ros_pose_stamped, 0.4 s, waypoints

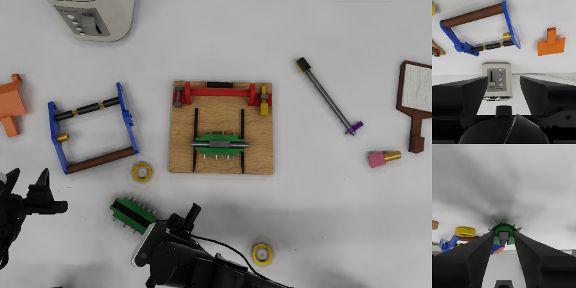R 155 124 33, 36 60 -71, -87 50 -2, 27. L 244 321 170, 77 3 -64, -2 100 3, 45. Camera 160 5 759, 24 0 -97, 2 -100 0
right_pose: {position: {x: 0.1555, y: 0.1243, z: 0.0331}, orientation: {x: -0.465, y: 0.799, z: 0.182, w: 0.334}}
right_gripper: {position: 0.0274}
left_pose: {position: {x: 0.2439, y: 0.3213, z: 0.1702}, orientation: {x: -0.002, y: 0.906, z: 0.017, w: 0.422}}
left_gripper: {position: 0.0455}

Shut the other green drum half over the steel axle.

right_pose: {position: {x: 0.1687, y: 0.1199, z: 0.0784}, orientation: {x: -0.413, y: 0.818, z: 0.235, w: 0.325}}
right_gripper: {position: 0.0003}
left_pose: {position: {x: 0.2981, y: 0.2905, z: 0.1814}, orientation: {x: 0.164, y: 0.847, z: 0.000, w: 0.506}}
left_gripper: {position: 0.0458}
